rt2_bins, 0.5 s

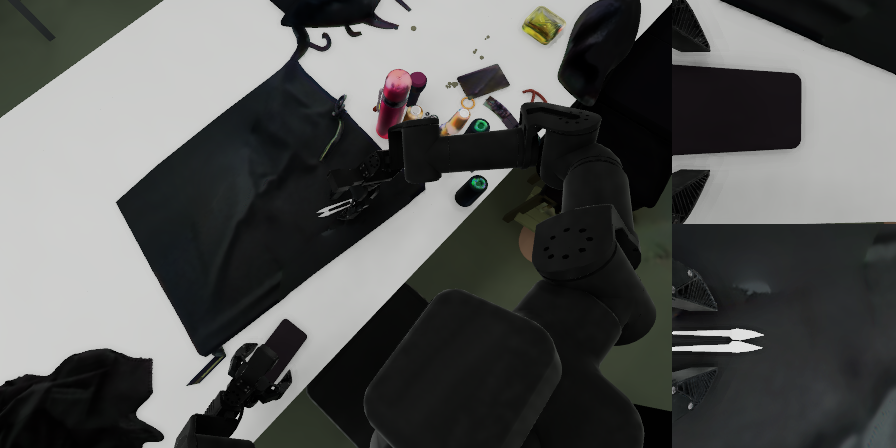R 417 -195 17, 19 46 -87, 93 -38 0, 53. L 246 205 6, 6 -42 -91, -99 -15 0, 100. Camera 195 31 994, 18 -18 -97, -71 -71 0

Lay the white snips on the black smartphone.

0 127 127 131 130 128 128 171 128 128 128 128 128 128 19
